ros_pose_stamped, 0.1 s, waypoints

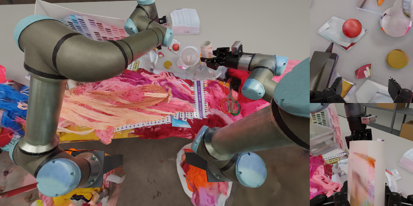R 532 -279 247, 56 66 -50, 77 -64 0, 51. L 727 -51 116, 3 -26 -96, -99 -11 0, 75. Camera 76 17 856, 32 -4 -95, -3 -100 3
right_pose: {position: {x: 0.5317, y: -0.2791, z: 0.2471}, orientation: {x: -0.785, y: -0.368, z: -0.452, w: 0.210}}
right_gripper: {position: 0.0514}
left_pose: {position: {x: 0.7271, y: -0.0512, z: 0.1164}, orientation: {x: 0.739, y: -0.660, z: 0.098, w: 0.089}}
left_gripper: {position: 0.0745}

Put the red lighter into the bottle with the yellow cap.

right_pose: {position: {x: 0.5316, y: -0.2789, z: 0.2469}, orientation: {x: -0.785, y: -0.362, z: -0.455, w: 0.214}}
right_gripper: {position: 0.0109}
left_pose: {position: {x: 0.7268, y: -0.0612, z: 0.0964}, orientation: {x: 0.737, y: -0.663, z: 0.098, w: 0.086}}
left_gripper: {position: 0.0525}
